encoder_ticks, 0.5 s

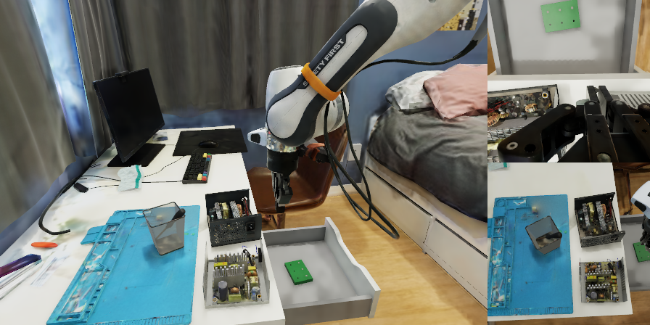R joints -13 10 25 -132 -7 143 -51, 513 118 140, 1 1 -100, -94 35 0, 4. Camera -1 456 535, 83 -38 -40, -43 -90 -2
1902,2166,2336,545,1969,3672,1463,4

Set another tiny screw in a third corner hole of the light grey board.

1959,2074,2394,443,2024,3686,1543,0
